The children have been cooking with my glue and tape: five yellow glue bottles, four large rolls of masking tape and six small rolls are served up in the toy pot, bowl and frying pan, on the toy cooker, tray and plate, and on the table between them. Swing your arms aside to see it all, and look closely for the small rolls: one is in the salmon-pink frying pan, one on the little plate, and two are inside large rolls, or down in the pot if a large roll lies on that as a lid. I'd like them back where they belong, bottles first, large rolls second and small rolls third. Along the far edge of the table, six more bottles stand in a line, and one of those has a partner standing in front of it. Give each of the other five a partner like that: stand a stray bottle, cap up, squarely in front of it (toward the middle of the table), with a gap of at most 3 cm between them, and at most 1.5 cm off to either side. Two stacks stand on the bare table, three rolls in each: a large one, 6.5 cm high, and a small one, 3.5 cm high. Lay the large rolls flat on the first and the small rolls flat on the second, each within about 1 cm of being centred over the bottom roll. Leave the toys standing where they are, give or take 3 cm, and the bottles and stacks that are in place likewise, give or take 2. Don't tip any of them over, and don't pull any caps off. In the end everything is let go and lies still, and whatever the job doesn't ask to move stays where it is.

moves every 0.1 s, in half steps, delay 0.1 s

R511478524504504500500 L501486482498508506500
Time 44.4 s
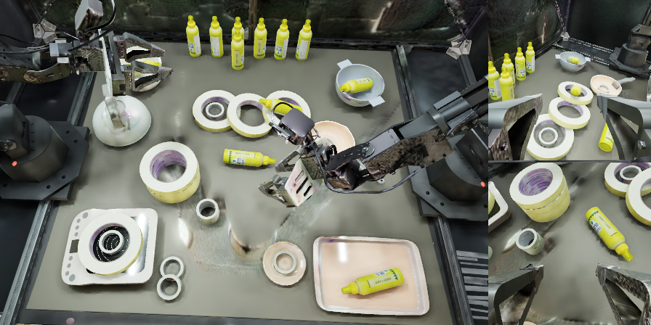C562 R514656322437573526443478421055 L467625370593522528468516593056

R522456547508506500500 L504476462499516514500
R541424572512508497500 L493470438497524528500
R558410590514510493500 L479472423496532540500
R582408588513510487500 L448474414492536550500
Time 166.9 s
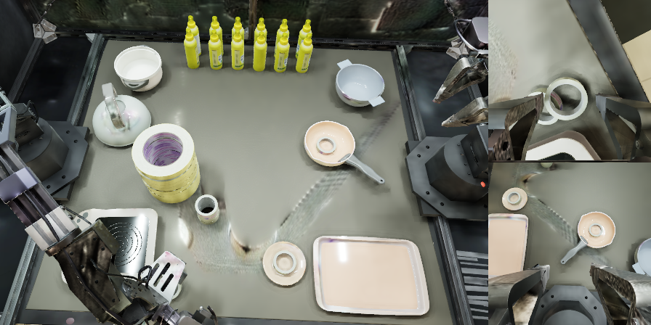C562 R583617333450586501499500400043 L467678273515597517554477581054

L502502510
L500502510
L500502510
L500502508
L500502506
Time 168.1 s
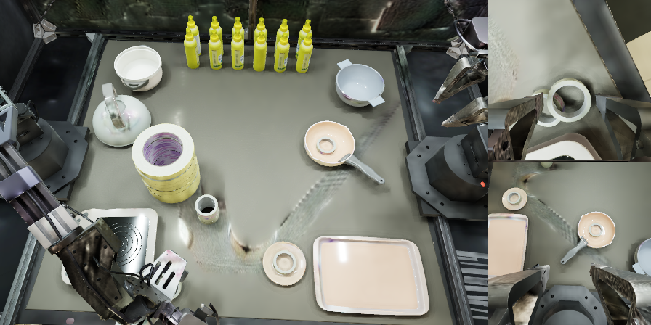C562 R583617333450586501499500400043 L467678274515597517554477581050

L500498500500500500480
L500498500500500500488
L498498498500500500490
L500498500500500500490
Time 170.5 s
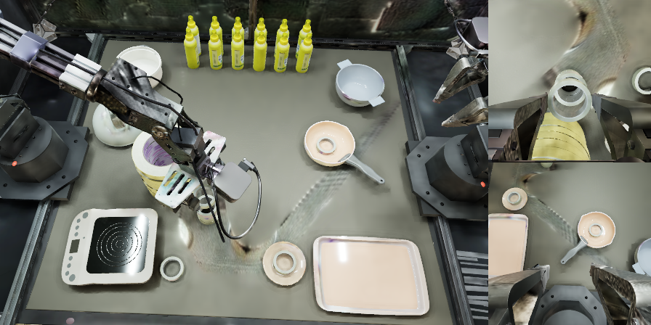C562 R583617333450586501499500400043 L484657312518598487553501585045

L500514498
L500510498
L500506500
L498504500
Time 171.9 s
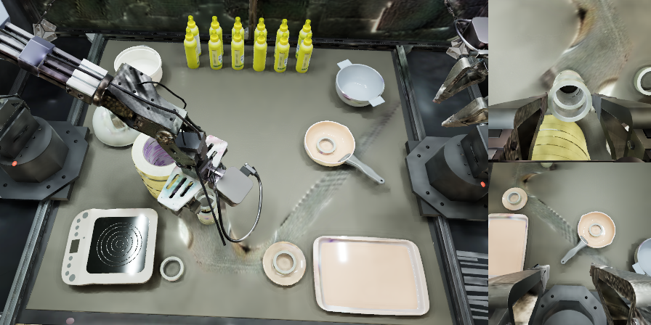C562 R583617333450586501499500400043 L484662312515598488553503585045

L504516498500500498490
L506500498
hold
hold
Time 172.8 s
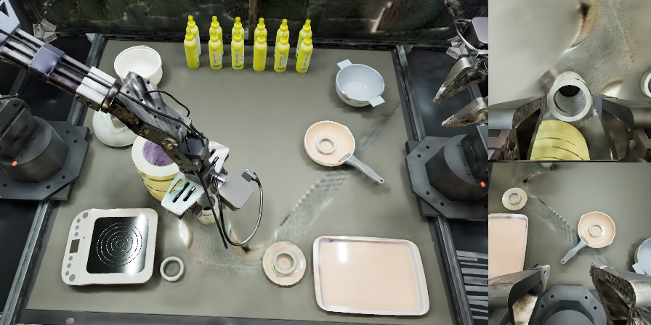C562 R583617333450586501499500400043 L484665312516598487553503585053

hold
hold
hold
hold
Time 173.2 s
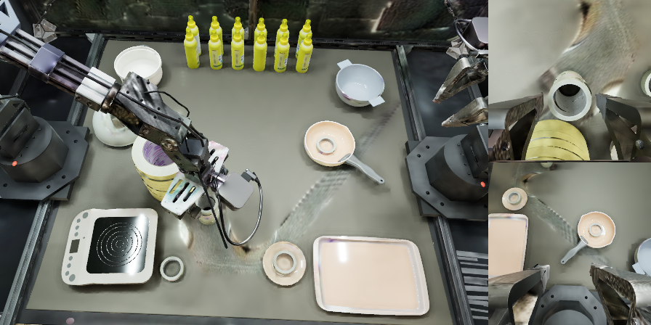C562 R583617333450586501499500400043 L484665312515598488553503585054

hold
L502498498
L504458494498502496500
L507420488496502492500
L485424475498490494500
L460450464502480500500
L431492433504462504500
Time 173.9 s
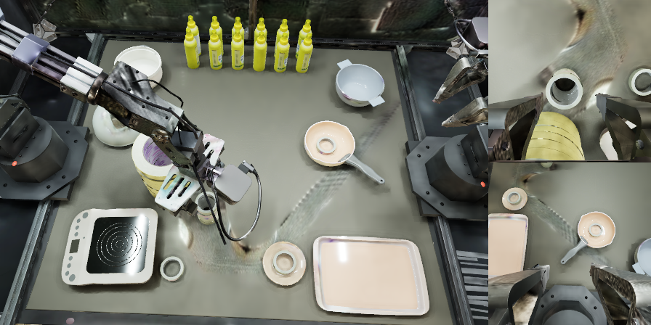C562 R583617333450586501499500400043 L480656307517598489543503590054

L410522412506448504500
L408550402506448500500
L412566408506454498500
L447558438502468494500
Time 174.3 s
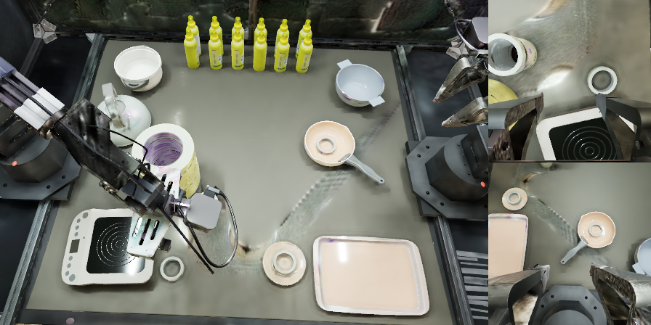C562 R583617333450586501499500400043 L464664290519598496511502599054

L476548463500480494500
L497528486500490496500
L502514500
L500506502
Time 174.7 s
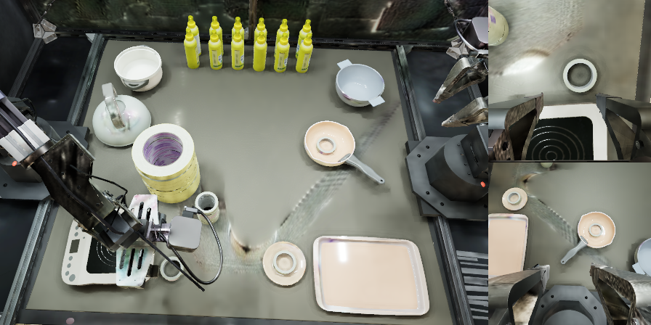C562 R583617333450586501499500400043 L463668287521598497504503600054

L500506502
L500506502
L502504502
L500504500
hold
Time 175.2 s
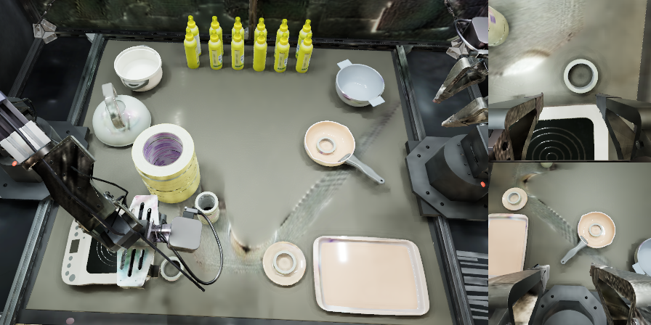C562 R583617333450586501499500400043 L463668287521598497504502600054

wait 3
L513522483
L531544467
L533552469
L525550481
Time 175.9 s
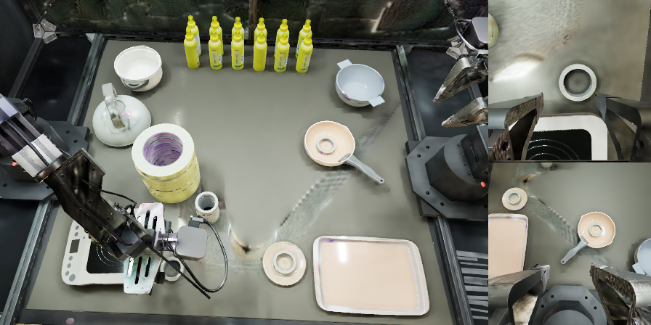C562 R583617333450586501499500400043 L466677284520598499504501600054

L518532491
L512514493
L510502496
L508498498
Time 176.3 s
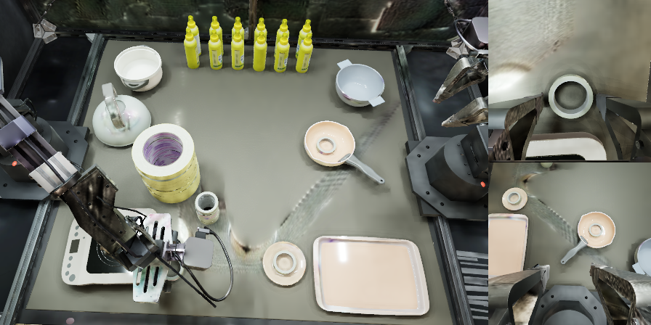C562 R583617333450586501499500400043 L466680283520598498504501600054

L508496498
L506496500
L508494498
L508494498
L506496500
L504496498
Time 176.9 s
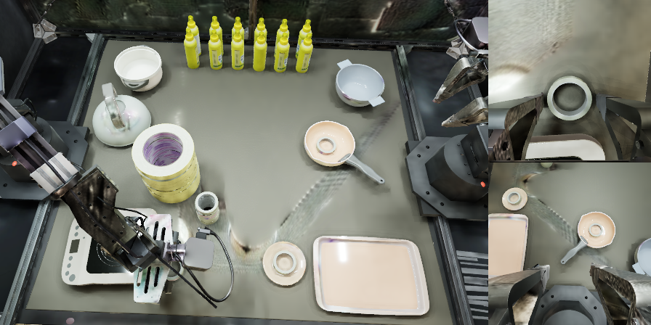C562 R583617333450586501499500400043 L467680283520598498504501600054

hold
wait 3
L500498502500498498480
L500498502500498498480
L500500500500500498487
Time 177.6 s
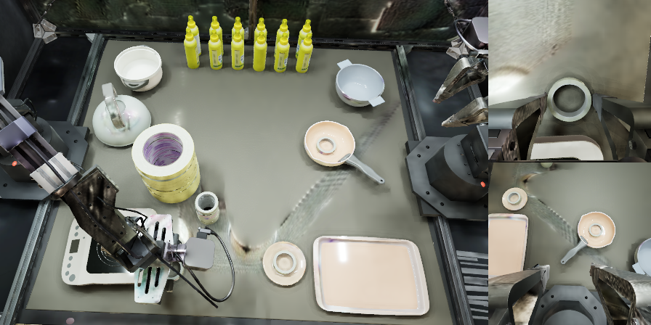C562 R583617333450586501499500400043 L468680283521598498503502600045

L496500502500502500490
L498498502500500500490
L498500500500500500490
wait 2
L506460502498500498490
L514420501496498494490
L529394529496504496490
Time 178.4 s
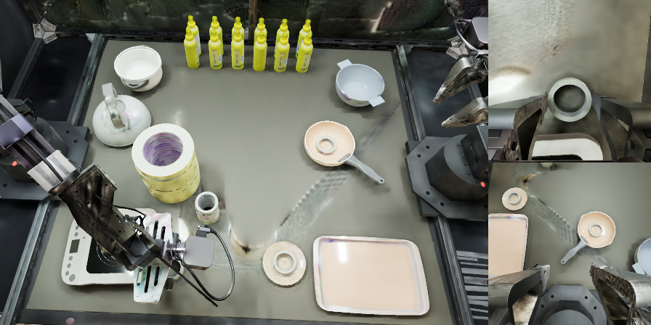C562 R583617333450586501499500400043 L467675283522598497503502600045

L544388552496512498490
L562396593498518500490
L573402615498524498490
L569432611498524498490
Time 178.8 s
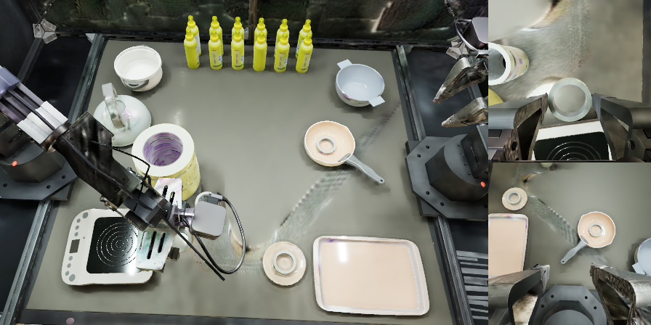C562 R583617333450586501499500400043 L477656301521598494519502598045

L561456601500522500490
L541492562500516500490
L525516533500512502490
L514520507498508502490
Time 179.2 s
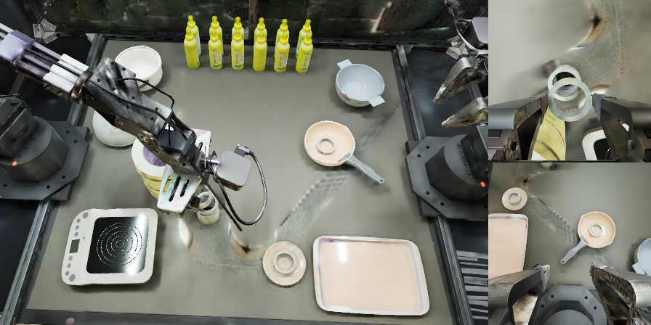C562 R583617333450586501499500400043 L483654312521598493528501596045

L508516500
L506508498
L506506498
L506508500
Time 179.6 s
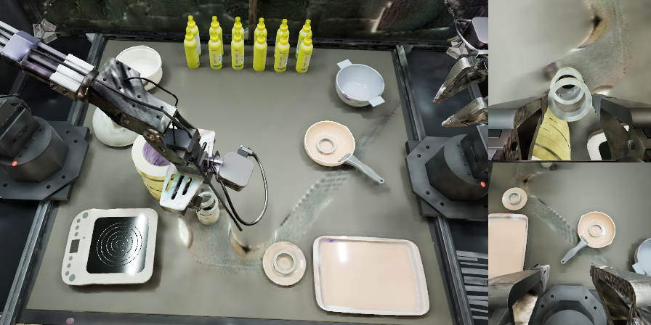C562 R583617333450586501499500400043 L483655312520598492530502595045

L506506498
L506502498
L504502498
L506498500
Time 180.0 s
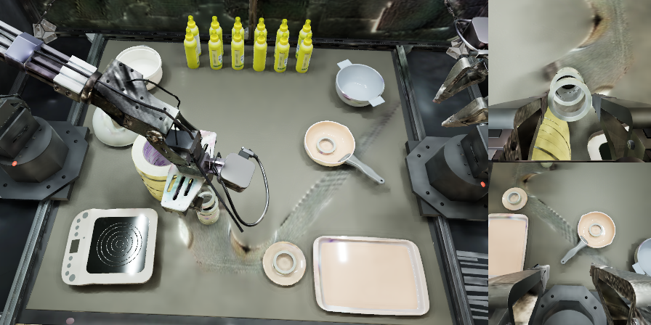C562 R583617333450586501499500400043 L484656312519598492530502595045

hold
hold
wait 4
L494528500502500502490
L486556501506500504490
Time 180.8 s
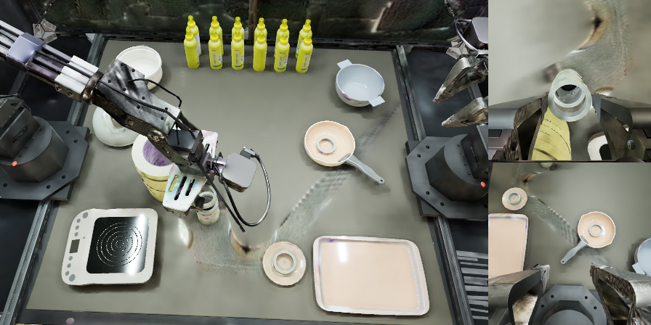C562 R583617333450586501499500400043 L485656312520598492530502595045

L490546502504500500490
L498522498500500498490
L498508496
L496506498
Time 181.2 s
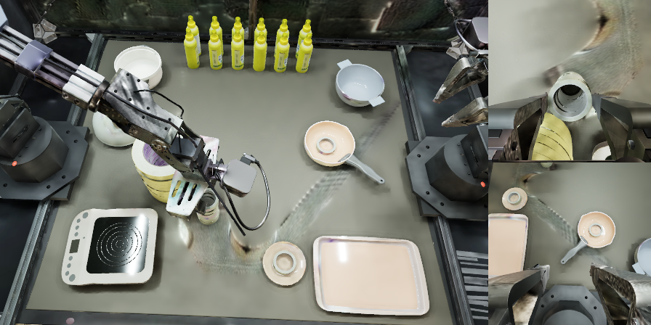C562 R583617333450586501499500400043 L485661312521597493530501596045

L494506498
L494504498
L494504498
L492506498
L494506500
L492504498
L496502500
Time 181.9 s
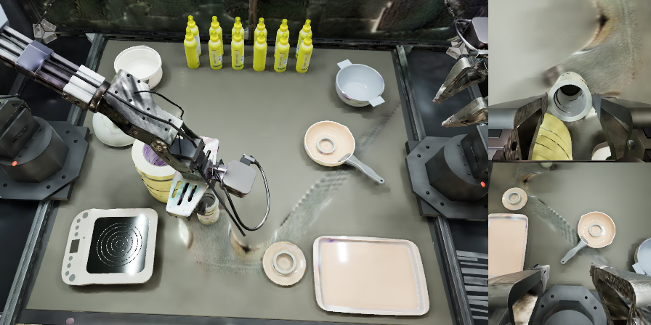C562 R583617333450586501499500400043 L485662312520598493530501596045

hold
hold
hold
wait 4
L502498500500500498514
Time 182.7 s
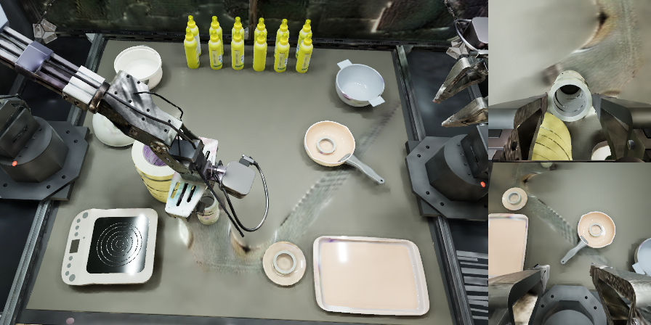C562 R583617333450586501499500400043 L484662312520598493530501595045

L500498500500500498511
L500498500500500500508
hold
hold
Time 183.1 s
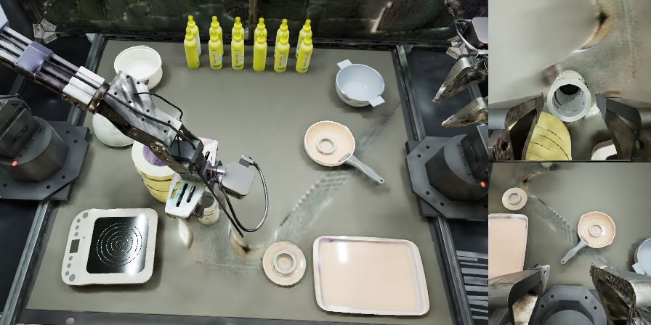C562 R583617333450586501499500400043 L484662312520598493530501595054

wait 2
L502496500
L504496500
L508462498500500494500
L514430493498500490500
L525440481498504494500
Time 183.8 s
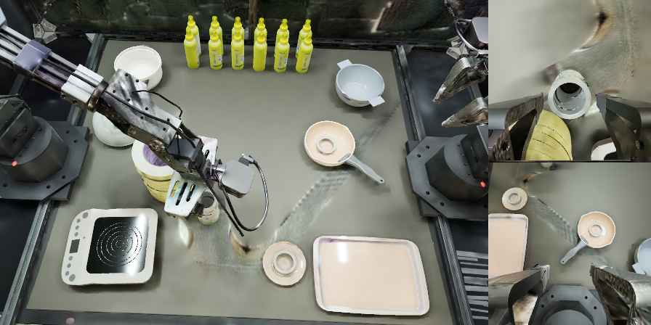C562 R583617333450586501499500400043 L485657312522597492530501595054

L535470470498508498500
L566500449496516496500
L593516430494522494500
L616532415491526488500
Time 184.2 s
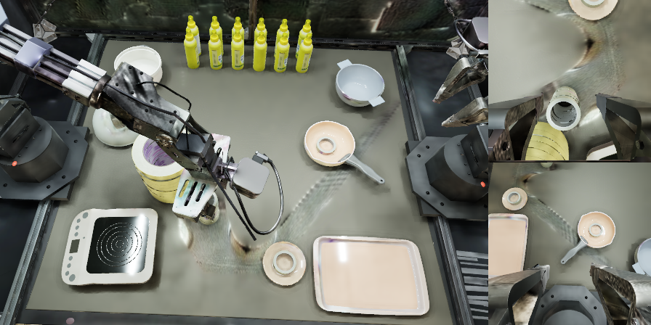C562 R583617333450586501499500400043 L495653305525596488537502593054

L626538408491526484500
L620548415491524482500
L613550421491520482500
L580554446493514488500
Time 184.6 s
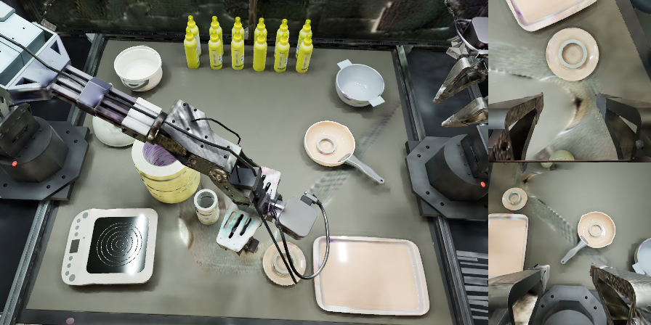C562 R583617333450586501499500400043 L518662290532592479551502586054

L548552464496510492500
L523534481498504496500
L510514490
L504504494
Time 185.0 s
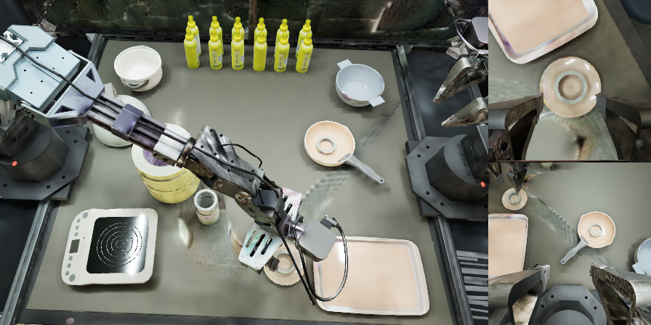C562 R583617333450586501499500400043 L522667287533592477553502585054

L504500492
L504500492
L502502496
L500502496
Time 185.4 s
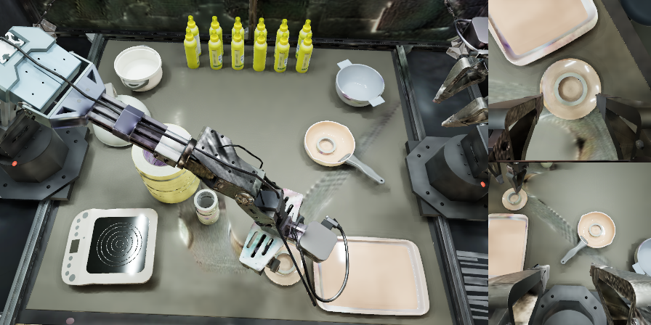C562 R583617333450586501499500400043 L522667287533591477553502585054

L502500496
hold
hold
hold
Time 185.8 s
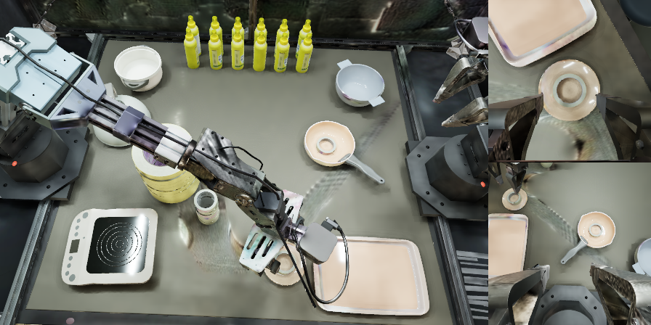C562 R583617333450586501499500400043 L522668286534591477553502585054

hold
L498536498500502502500
L500570496500500504500
L500574496
L500562496
L502530498500500500500
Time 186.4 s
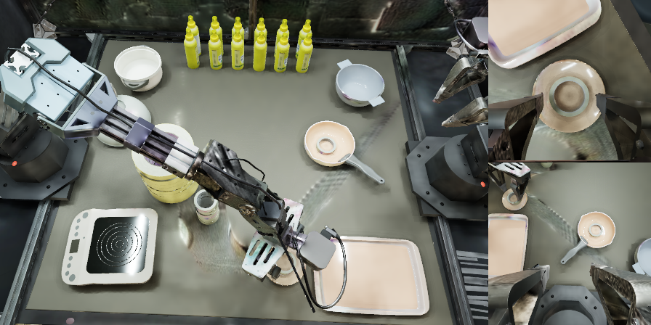C562 R583617333450586501499500400043 L523677285532592477553503585054

L506508498500500496500
L504498500
L500498502
hold
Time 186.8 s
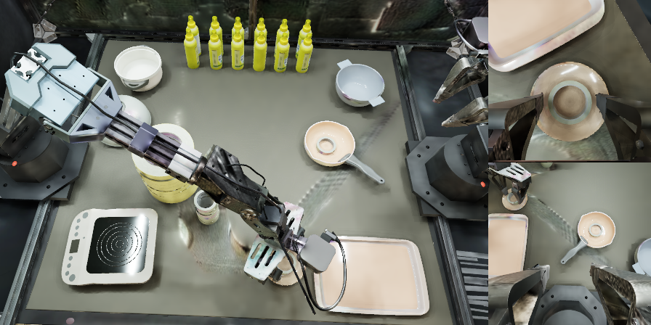C562 R583617333450586501499500400043 L524678285534591476553502585054

L496502502
hold
hold
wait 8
L502498500500500500480
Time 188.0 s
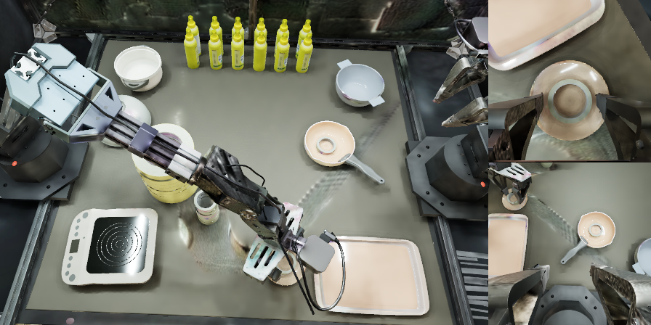C562 R583617333450586501499500400043 L524679285534591477553502585050

L500498500500500500479
L502498502500500500487
L500498500498500500490
L502458500498500498490
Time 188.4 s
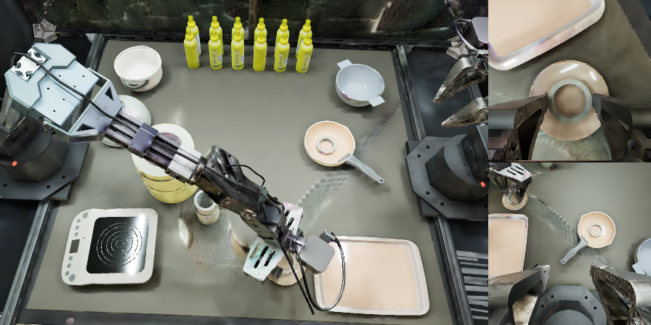C562 R583617333450586501499500400043 L524679285533591477553502585045

L502418500498500496490
L479392525498500498490
L454386546500498500490
L419402572502498504490
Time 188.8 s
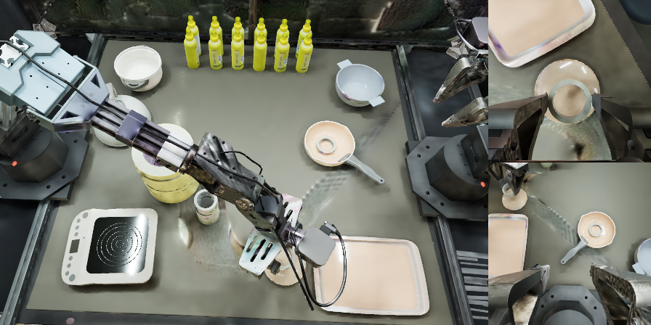C562 R583617333450586501499500400043 L519665287533591476554503584045

L396416587
L380432595
L374442596
L386464587500498498490
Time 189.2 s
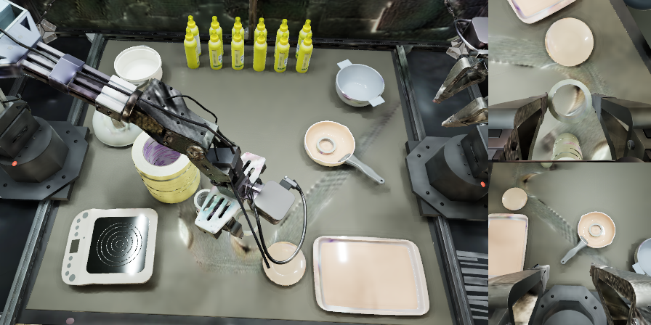C562 R583617333450586501499500400043 L497650303532592477554502584045

L397482577498498496490
L430514549
L459536526
L482536511
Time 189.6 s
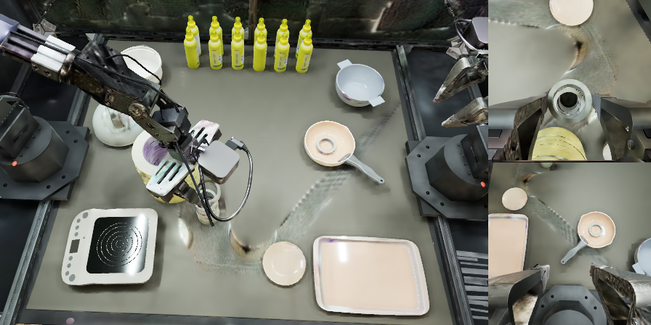C562 R583617333450586501499500400043 L485650311535591476553502584045

L494522506
L498512506
L500510504
L500510504
